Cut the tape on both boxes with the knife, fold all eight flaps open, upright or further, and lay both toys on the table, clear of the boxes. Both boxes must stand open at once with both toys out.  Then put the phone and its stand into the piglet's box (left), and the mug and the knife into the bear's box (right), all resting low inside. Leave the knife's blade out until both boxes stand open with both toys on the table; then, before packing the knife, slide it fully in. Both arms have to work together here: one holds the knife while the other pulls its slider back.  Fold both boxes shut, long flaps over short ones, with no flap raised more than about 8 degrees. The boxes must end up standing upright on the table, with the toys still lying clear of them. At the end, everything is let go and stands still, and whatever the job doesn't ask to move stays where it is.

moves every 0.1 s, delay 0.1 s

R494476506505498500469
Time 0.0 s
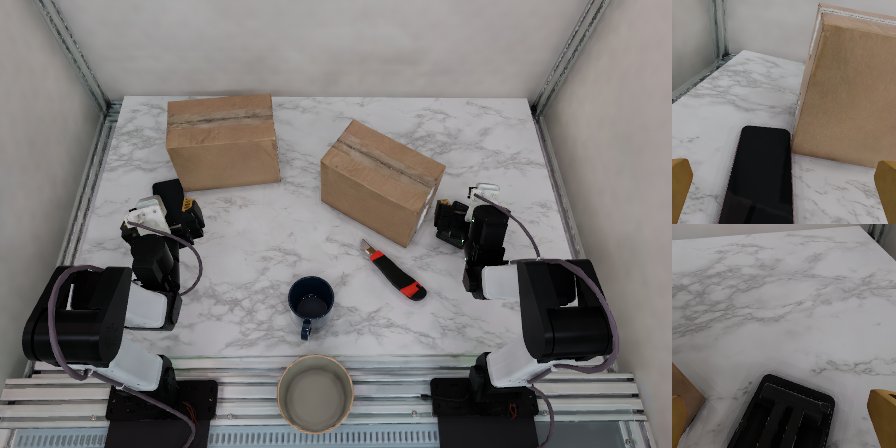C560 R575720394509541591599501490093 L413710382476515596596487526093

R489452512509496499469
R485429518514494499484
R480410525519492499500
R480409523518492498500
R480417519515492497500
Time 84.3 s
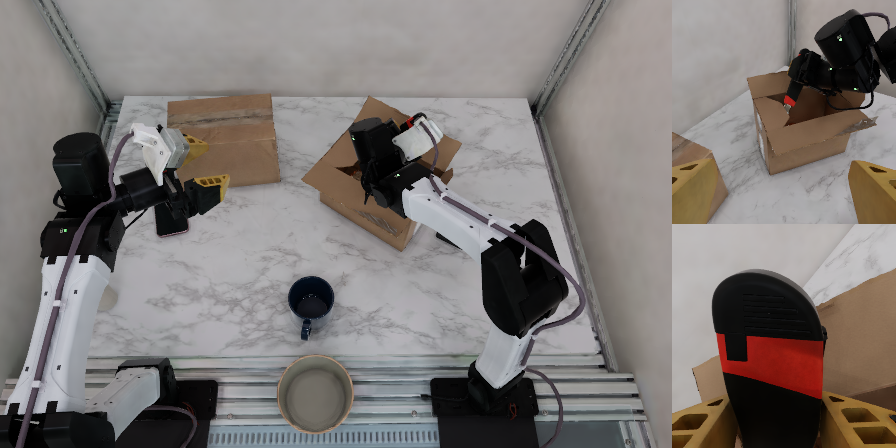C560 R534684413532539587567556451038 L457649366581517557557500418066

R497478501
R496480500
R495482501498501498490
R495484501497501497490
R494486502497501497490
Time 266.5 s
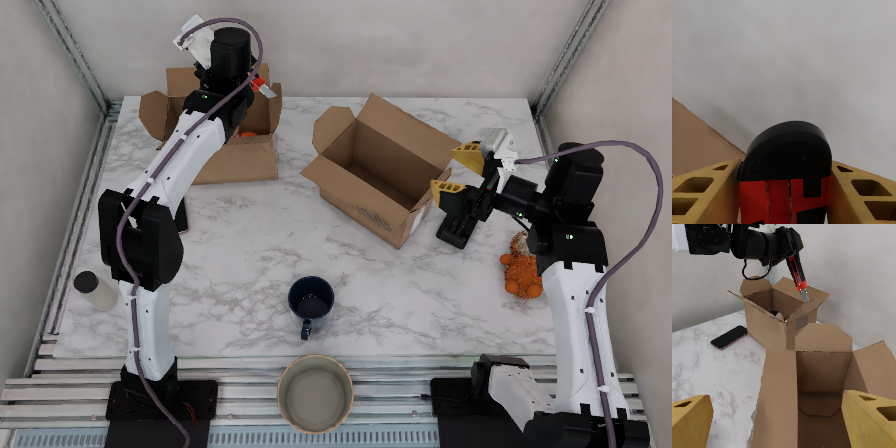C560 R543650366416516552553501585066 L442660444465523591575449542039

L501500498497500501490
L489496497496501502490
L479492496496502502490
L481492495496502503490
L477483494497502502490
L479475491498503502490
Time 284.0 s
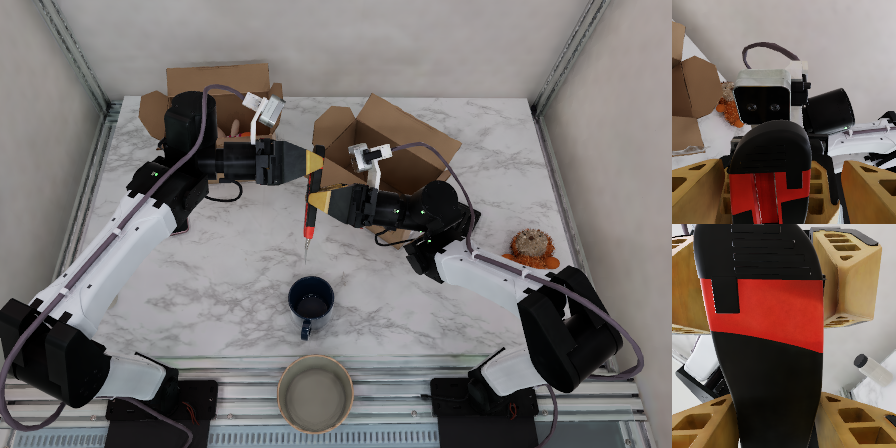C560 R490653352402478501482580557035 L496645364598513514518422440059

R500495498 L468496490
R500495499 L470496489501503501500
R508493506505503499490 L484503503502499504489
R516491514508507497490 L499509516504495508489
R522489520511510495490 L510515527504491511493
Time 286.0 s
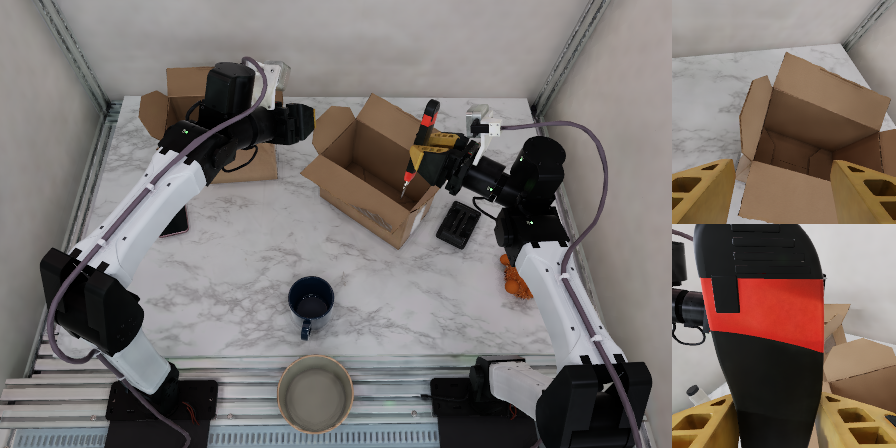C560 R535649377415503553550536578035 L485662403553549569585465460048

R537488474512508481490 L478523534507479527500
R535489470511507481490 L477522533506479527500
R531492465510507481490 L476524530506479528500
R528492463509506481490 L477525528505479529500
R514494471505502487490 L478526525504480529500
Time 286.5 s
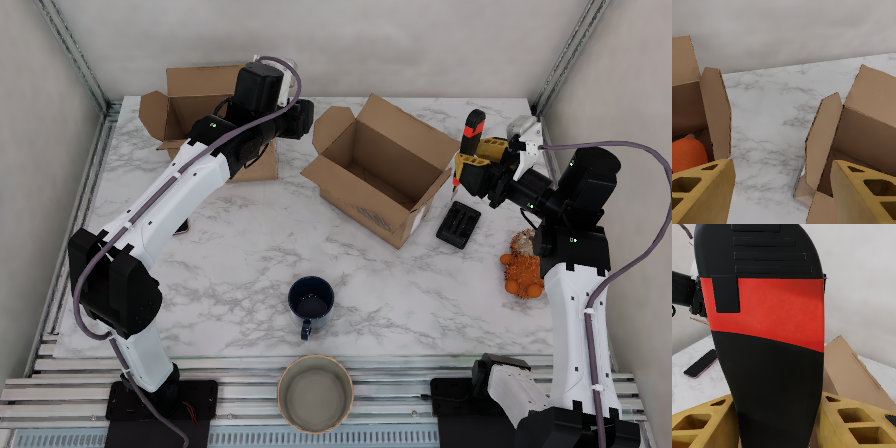C560 R553647372429512569570510571035 L480668413523554581597490478048

R502496480502498493490 L479527523504480530500
R494498486500495497490 L480529520503481530500
R493496488499495499490 L481528517503483529500
R492493489500496500490 L484522513502486524500
R492492489500496501490 L485518510502487521500
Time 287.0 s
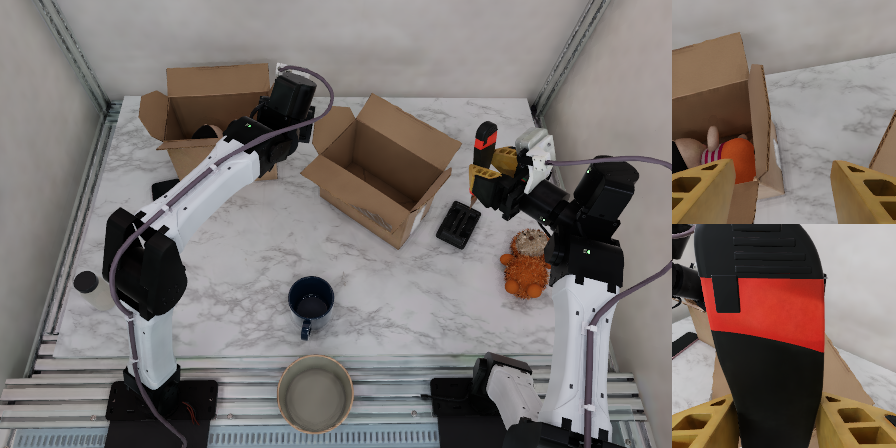C560 R557648369433517572573501568035 L476677420494554584598518495048

R493491490500496501490 L488513509502489518500
R494490490500496501490 L490512508502490517500
R494491490500496501490 L492514507501491516500
R493490490500496501490 L492515506500492516500
R493490490500496502490 L492515506500493515500
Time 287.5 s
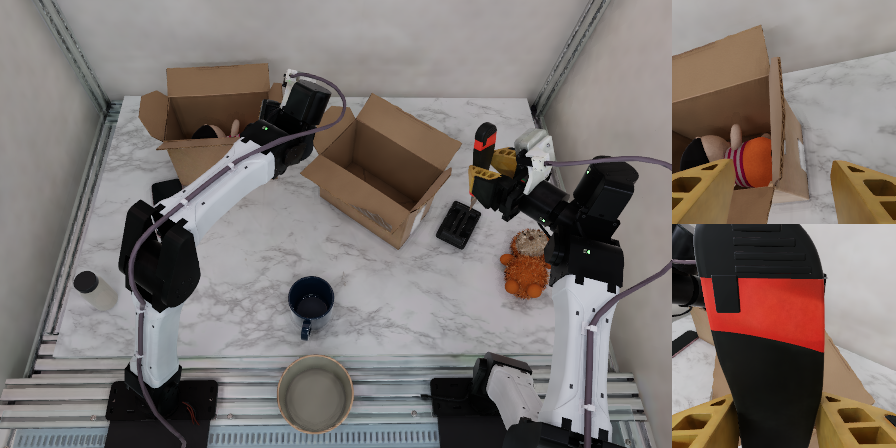C560 R557649369433517572573501568035 L474681422480551584595531504048

R493490490500496502490 L491511506501493511500
R494490490500496502490 L490507506501494508500
R493489490500496502490 L492505505501495506500
R493490490500496502490 L493505505501496506500
R493489490500496502490 L494505505501496506500
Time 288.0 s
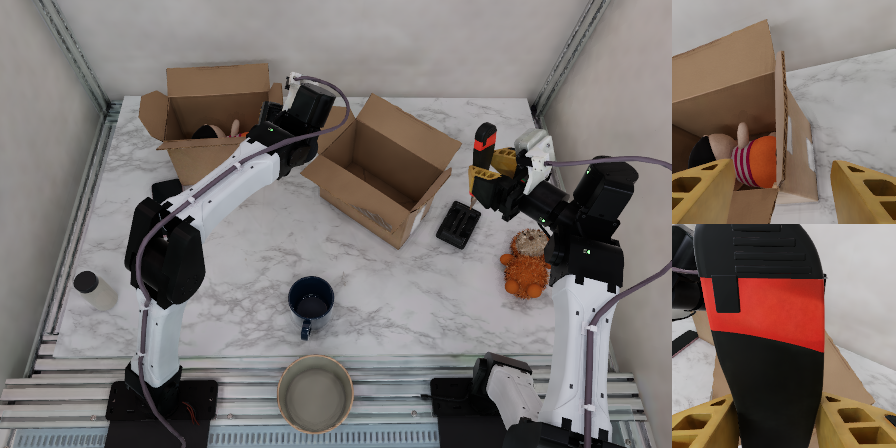C560 R557649369433517572573501568035 L474683422475550583593536506048

R494490490500496502490 L494505505501496506500
R493490490500496502490 L494505505501496506500
R493489490500496502490 L494505504501496506500
R493490490500496502490 L494505504501496506500
R493489490500496502490 L495504504501496505500
R493489490500496502490 L496504504501497504500
R493490490500496502490 L496504504501497504500
R494489490500496502490 L496504504501497504500
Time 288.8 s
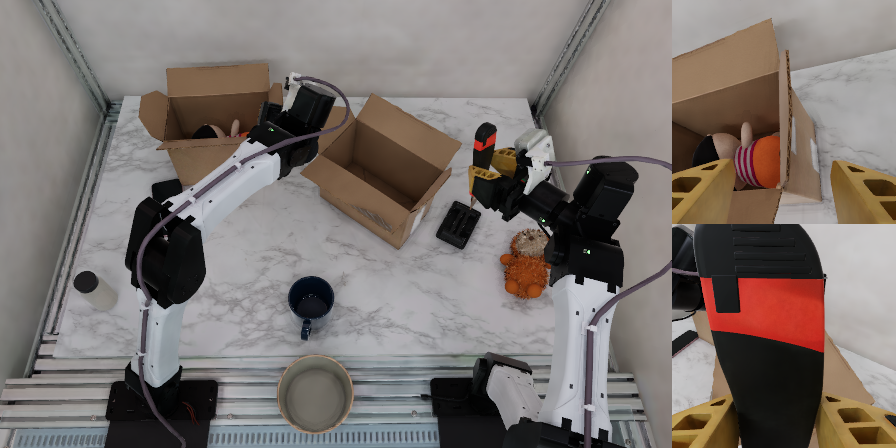C560 R557649369433517572573501568035 L473683422473549583592537508048

R493489490500496502490 L497504504501497504500
R493489490500496502490 L497504504501497504500
R493490490500496502490 L497504504501497504500
R494489490500496502490 L496504504501497504500
R493490490500496502490 L496504504501497504500
R493489490500496502490 L497503504501498503500
R493490490500496502490 L498501503501498503500
R493490490500496502490 L498500503
R493489490500496502490 L498500503
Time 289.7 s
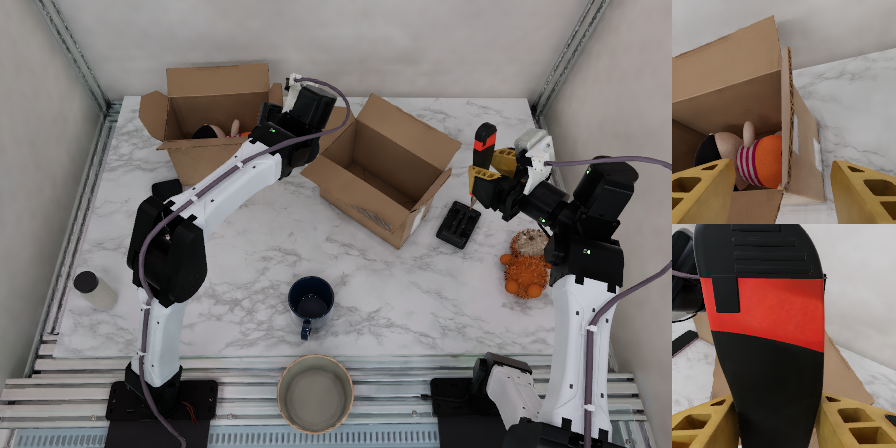C560 R557649369433517572573501568035 L472684422472549583592539509048

R493490490500496502490 L498501503
R494489490500496502490 L498501503
R494490490500496502490 L498502503
R493490490500496502490 L498502503
R492489490500496502490 L498501503
R493490490500496502490 L496505511
R494489490500496502490 L493508520501499501500
R494489490500496501490 L492511523
R493489490500496502490 L489512524
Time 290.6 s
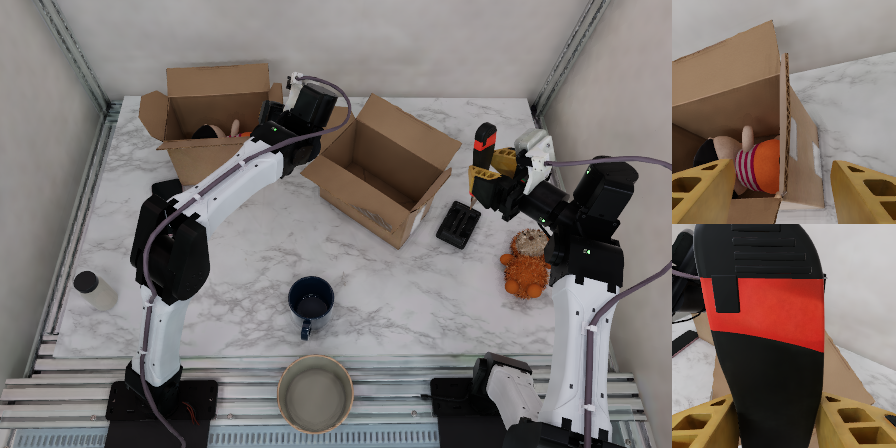C560 R557649369433517572573501568035 L472684425471548583591539509048

R492489490500496502490 L491510522
R493489490501496502490 L496508519
R494489490501496502490 L500505514
R494489490501496501490 L501506512
R493489490501496501490 L500506512
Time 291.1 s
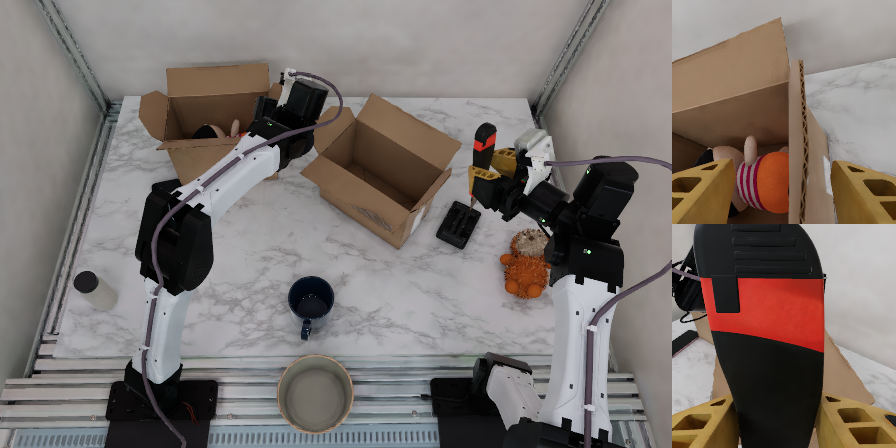C560 R557649369433518572573501568035 L469688430469548582591540511048

R493489490501496502490 L498506513
R493489490501496502490 L498507513
R493489490501496502490 L498505510501501500460
R493489490501496501490 L500504508501501500460
R493489490501496501490 L501503506500501500472
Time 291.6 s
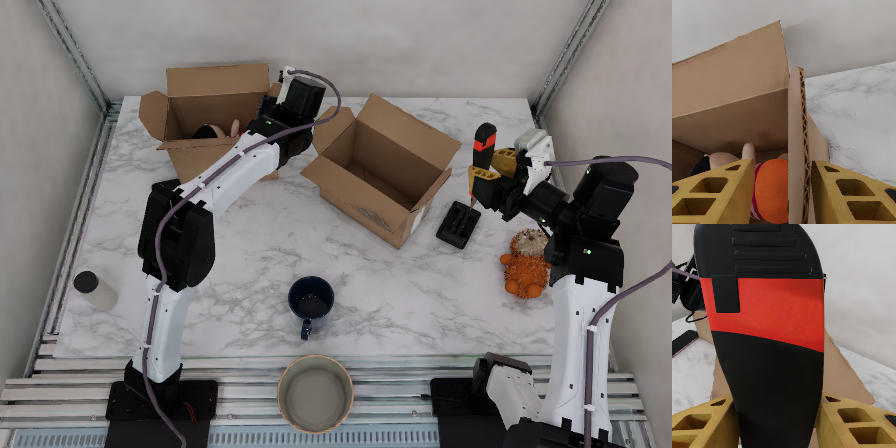C560 R557649369433518572573501568035 L468689433469547583591540511017

R493489490501496502490 L500505505500501500493
R493489490501496502490 L499505504
R494489491500496502490 L499504504
R494489490501496501490 L499504504
R493489490501496501490 L499504504
R493489490501496502490 L499504504
R493489490501496502490 L499504504
R494489490501496502490 L499504504
R493489490501496502490 L500504501499500501498
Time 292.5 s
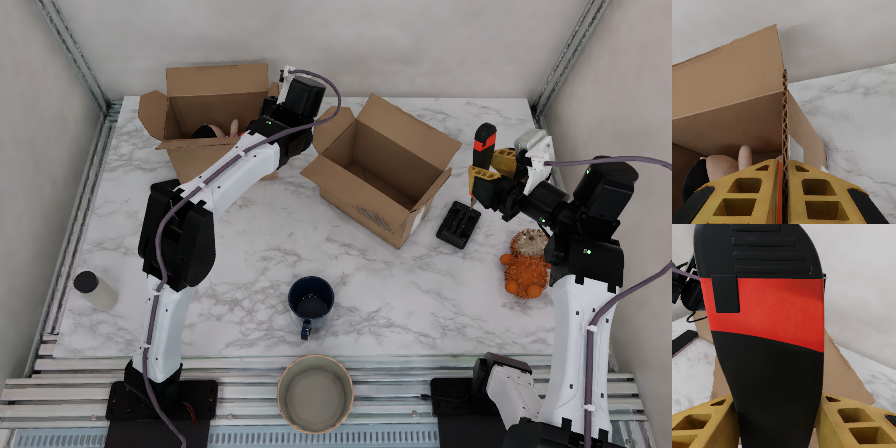C560 R557649369433518572573501568035 L468689433470547583591540510002

R493489490501496501490 L501504497
R493489490501496501490 L500504497
R493489490501496502490 L500504498
R493489490501496502490 L500504498
R493489490501496502490 L500504498
R493489490501496501490 L500504498
R494489490501496501490 L500504498
R494489491501497501490 L500504498
R494490491500497501490 L500504498
R494490491500497501490 L500504498
R495490491501497501490 L500504498
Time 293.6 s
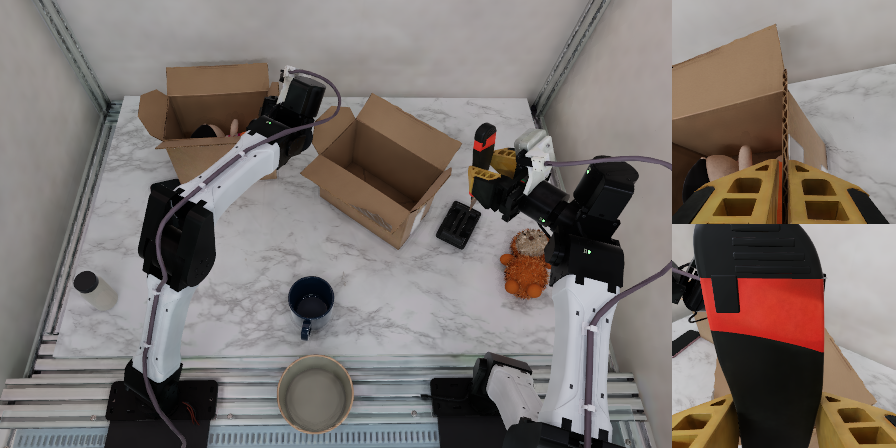C560 R557649369433518572573501568035 L468689434470547583591540510002

R495490492501497501490 L500504498
R494491492501497501490 L499504498
R494491492501497501490 L499504498
R495491492501497501490 L499504498
R495491492501497501490 L499504498
R495491492501497501490 L498504498
R495491492501497501490 L498504499
R494491492501497501490 L498503499
R495491492501497501490 L499504498
R496493493 L499504498
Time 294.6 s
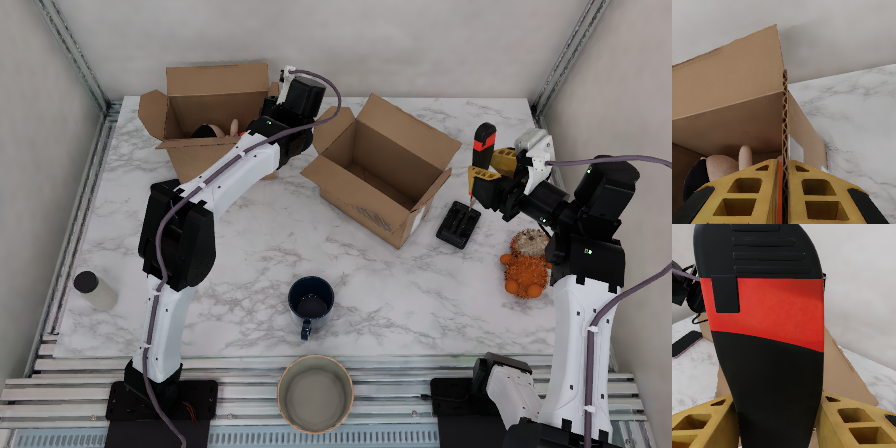C560 R557648368432517571572501569035 L468689434470547583591540510002

R497495494 L499504498
R497496495 L499504498
R497496495 L499504498
R497496495 L499503498
R498496496 L499503499
R498496496 L498498498
R498496496 L498493497498499501498
R498496496 L499489497
R498496496 L499484497497499501498
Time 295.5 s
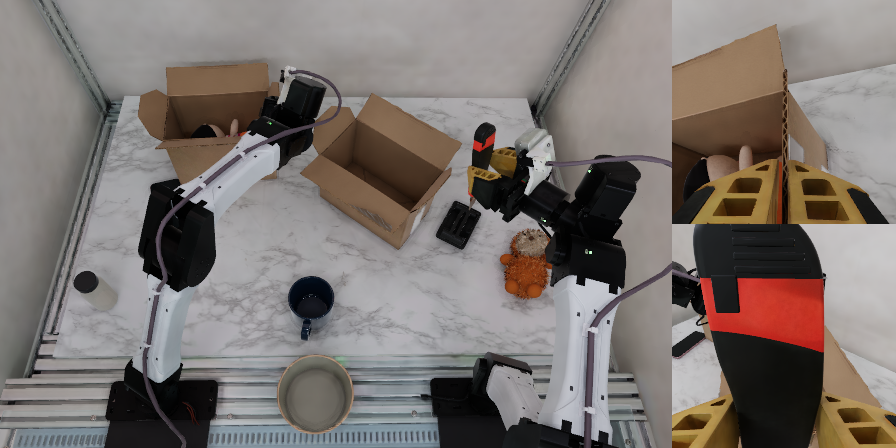C560 R556647368431517570571501570035 L468689433470547583591540510002

R498496496 L499478497499502500498
R498497497 L501473496501505499498
R499499498 L501474488502513499498
L501474480503519500498
L502473473503526500498
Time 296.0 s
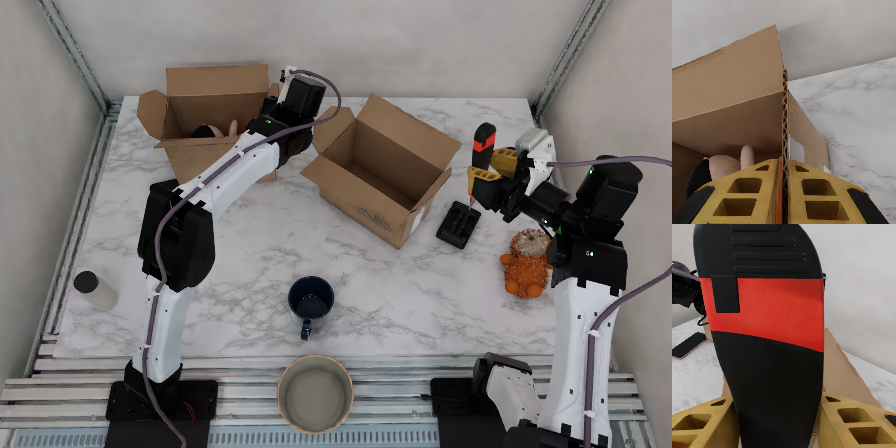C560 R556646367430516570571501570035 L468689432472548583590542507002

L505472472503529500498
L507472473504531500498
L509472473505532500498
L510471472506532499498
L511471471506533499498
